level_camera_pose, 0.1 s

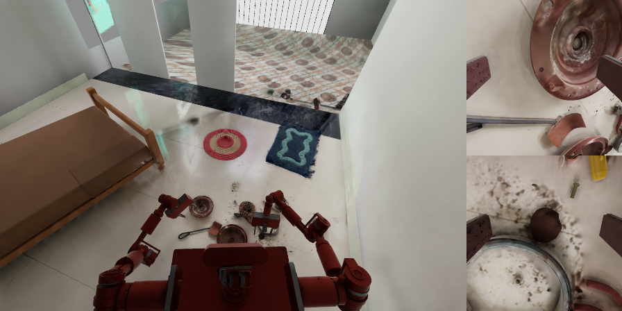R 216 1272 492, -3 97 -26, -99 0 11, 94. L -265 1246 629, 33 92 23, 73 -40 55, 94. Camera 1324, 2 74 68, 100 -2 0
R554818373497597474401500511094 L434812407533592523573460555094

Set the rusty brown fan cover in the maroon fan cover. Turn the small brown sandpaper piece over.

R554818373497597474401499511090 L434812407533592523573460555090
